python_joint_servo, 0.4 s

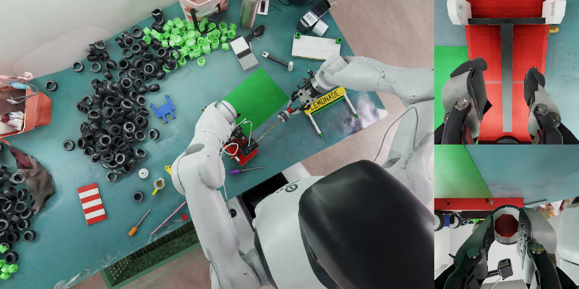R joints 2 -37 -48 -75 108 38 41, 325 -242 67, -18 69 -71, -97 -24 0, 23. L joints -14 -99 64 -69 76 -29 40, 319 33 74, -39 -10 -92, -24 97 0, 36. Camera 296 130 1265, 4 -2 -100, -48 -88 0
right.servo_j([0.030, -0.648, -0.838, -1.306, 1.893, 0.670, 0.707])
right.gripper.move(0.023)
left.servo_j([-0.240, -1.725, 1.115, -1.203, 1.326, -0.513, 0.698])
left.gripper.move(0.036)

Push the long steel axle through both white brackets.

right.gripper.move(0.000)
left.servo_j([-0.185, -1.705, 1.076, -1.183, 1.369, -0.534, 0.668])
left.gripper.move(0.034)
